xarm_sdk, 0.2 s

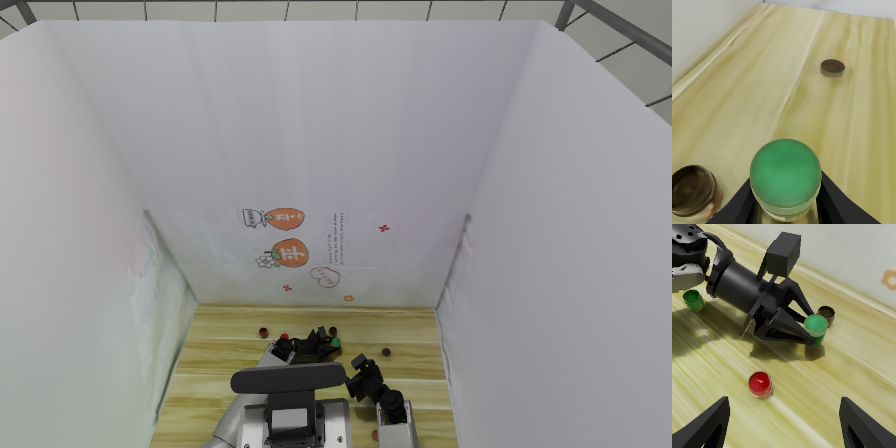R 380 -133 178, 72 47 -51, 56 -83 1, 67. L 523 -83 57, 22 -89 -41, -97 -24 1, 34. Camera -62 -65 1332, 69 -3 -72, -6 -100 -1
right.set_servo_cartesian([380.2, -133.4, 178.1, 179.2, -59.3, 34.4])
right.set_gripper_position(634)
left.set_servo_cartesian([523.3, -83.3, 56.9, 178.4, -66.0, -74.5])
left.set_gripper_position(323)

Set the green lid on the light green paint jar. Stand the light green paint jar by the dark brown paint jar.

right.set_servo_cartesian([374.0, -137.7, 181.3, 180.1, -59.6, 31.2])
right.set_gripper_position(666)
left.set_servo_cartesian([527.5, -88.4, 56.7, 178.7, -65.8, -73.6])
left.set_gripper_position(274)
